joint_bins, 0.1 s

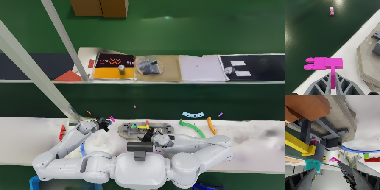R joints -34 -31 -15 -132 -122 -12 21, 283 32 141, 41 73 -55, -87 50 1, 45. L joints 97 -10 -62 -104 -50 10 -19, 389 268 87, 54 -49 -69, -71 -70 -6, 5. Camera -124 -32 1317, 53 4 -85, 3 -100 -2

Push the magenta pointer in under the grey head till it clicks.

128 128 128 128 128 128 128 140 129 130 129 125 129 127 127 0
